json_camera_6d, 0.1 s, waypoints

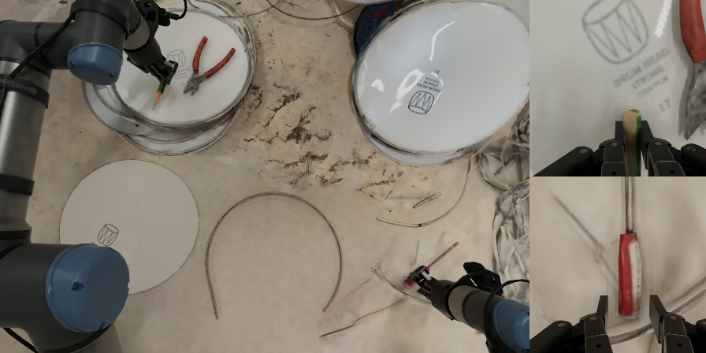R 422 297 705, 1 17 99, 57 81 -14, 38. L -285 -278 724, 1 17 99, 96 27 -5, 15. Camera 794, -1 -17 -99
{"right": {"position": [0.422, 0.297, 0.705], "rotation": [0.824, -0.561, 0.087, 0.567, 0.811, -0.142], "gripper": 0.038}, "left": {"position": [-0.285, -0.278, 0.724], "rotation": [0.277, -0.948, 0.159, 0.961, 0.272, -0.053], "gripper": 0.015}}

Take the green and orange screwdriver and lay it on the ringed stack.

{"right": {"position": [0.422, 0.298, 0.708], "rotation": [0.824, -0.560, 0.086, 0.566, 0.811, -0.150], "gripper": 0.038}, "left": {"position": [-0.285, -0.278, 0.724], "rotation": [0.279, -0.947, 0.158, 0.960, 0.274, -0.051], "gripper": 0.000}}
